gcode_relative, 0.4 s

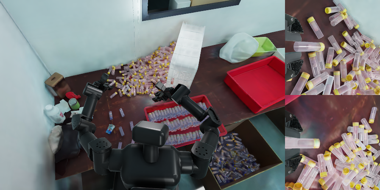R 591 -43 93, 38 50 -78, 87 -48 11, 21. L 707 361 81, 67 -25 -70, -51 -83 -20, 21. Camera -184 32 1234, 57 2 -82, 4 -100 0

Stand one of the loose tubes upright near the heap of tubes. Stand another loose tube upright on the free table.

T1 G91 G1 X0.3 Y-0.2 Z0.3 A-19.8 B-14.7 C32.9 S9.5
T2 G91 G1 X-28.9 Y3.8 Z6.3 A12.3 B4.7 C-10.2 S10.5
